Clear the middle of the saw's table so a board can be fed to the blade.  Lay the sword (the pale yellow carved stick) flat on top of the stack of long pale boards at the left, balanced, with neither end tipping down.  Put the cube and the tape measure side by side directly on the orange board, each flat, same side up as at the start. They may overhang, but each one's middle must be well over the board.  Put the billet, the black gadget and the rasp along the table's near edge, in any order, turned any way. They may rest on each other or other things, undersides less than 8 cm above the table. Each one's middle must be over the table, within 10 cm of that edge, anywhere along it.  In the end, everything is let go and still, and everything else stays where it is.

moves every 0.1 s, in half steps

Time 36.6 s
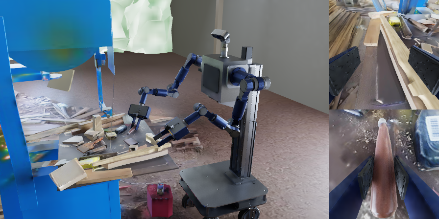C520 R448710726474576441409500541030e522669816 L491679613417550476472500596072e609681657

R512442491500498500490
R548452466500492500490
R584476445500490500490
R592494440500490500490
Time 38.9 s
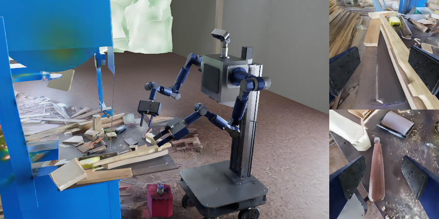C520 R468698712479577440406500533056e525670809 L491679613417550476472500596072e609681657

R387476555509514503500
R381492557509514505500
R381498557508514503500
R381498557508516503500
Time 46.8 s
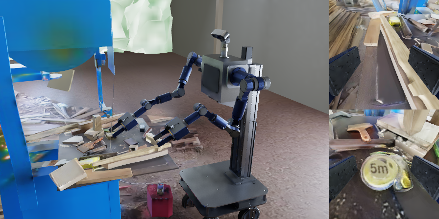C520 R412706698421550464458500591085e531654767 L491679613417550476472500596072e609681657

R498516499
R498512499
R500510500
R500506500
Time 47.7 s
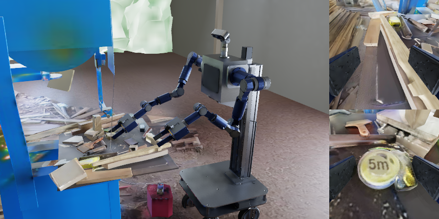C520 R412708697421550464458500591084e530653767 L491679613417550476472500596072e609681657

R500500500500500500460
R500500500500500500460
R500500500500500500460
R500500500500500500460
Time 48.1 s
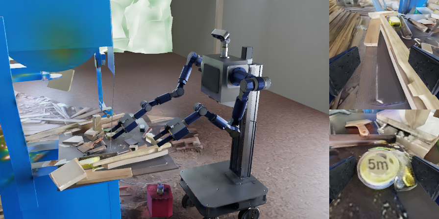C520 R412708698421550464458500591083e530653767 L491679613417550476472500596072e609681657

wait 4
R500466500
R502432501
R530424477499492502490
R559430454500484500490
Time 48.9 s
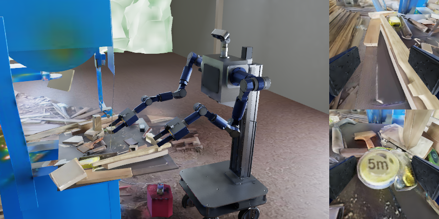C520 R416695695423550461455499589083e535656767 L491679613417550476472500596072e609681657

R581462436498480499490
R593490425498476499490
R598500425500474500490
R597502427500476500490
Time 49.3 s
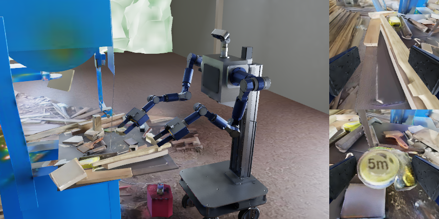C520 R435693680431550448440499580083e543661767 L491679613417550476472500596072e609681657

R597502427500476500490
R598498423498474499490
R598500425498474499490
R600500424500474500490
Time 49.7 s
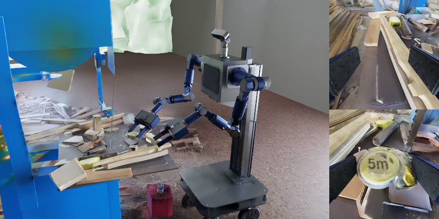C520 R456693664442550435425500567083e549663767 L491679613417550476472500596072e609681657

R595502426500476500490
R592504429500476500490
R559522454500484500490
R530536477498492499490
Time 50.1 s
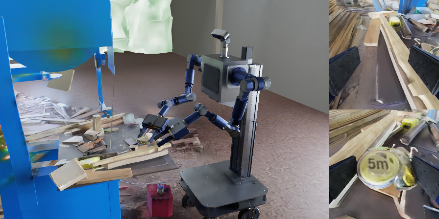C520 R472696652452550428417500555083e551662766 L491679613417550476472500596072e609681657

R512524491
R501504498
hold
hold
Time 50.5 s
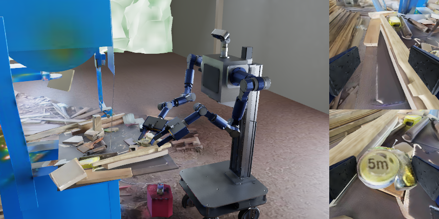C520 R472698651453550427416500555083e550663767 L491679613417550476472500596072e609681657

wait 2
R501516503
R501532503
R501532503
R500524500
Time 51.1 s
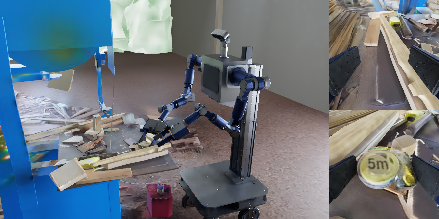C520 R473703652453550427416500555083e550664768 L491679613417550476472500596072e609681657

R498512499500500500514
hold
hold
hold
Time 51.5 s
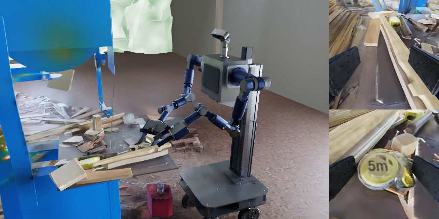C520 R472704651453550427416500555087e549663768 L491679613417550476472500596072e609681657

hold
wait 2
R502460505
R504420508
R523418547
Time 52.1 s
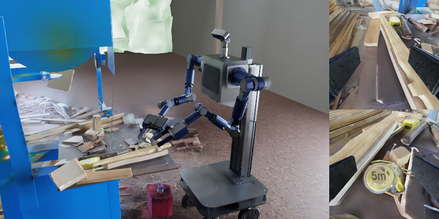C520 R473692654452549427416500555086e552664768 L491679613417550476472500596072e609681657

R543424588
R538448584
R531472567
R515488535
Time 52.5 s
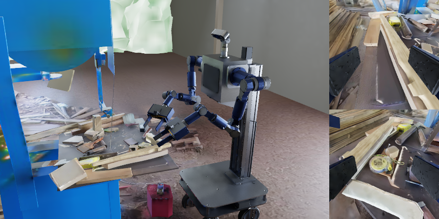C520 R480682669452549427416500555086e561671775 L491679613417550476472500596072e609681657

R505500508
hold
hold
hold
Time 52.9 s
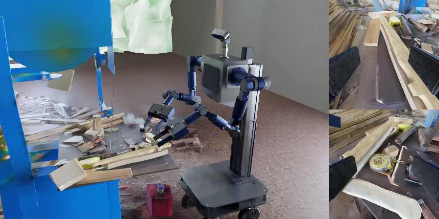C520 R480682669452549427416500555086e562672776 L491679613417550476472500596072e609681657

hold
hold
hold
hold
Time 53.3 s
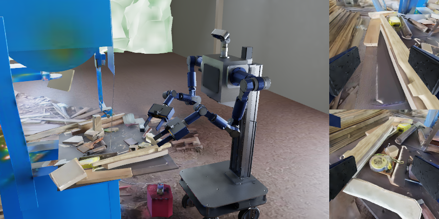C520 R480683669452549427416500555086e562672776 L491679613417550476472500596072e609681657

hold
hold
hold
hold
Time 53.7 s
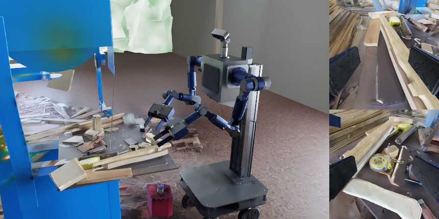C520 R480683669452549427416500555086e562672776 L491679613417550476472500596072e609681657

done
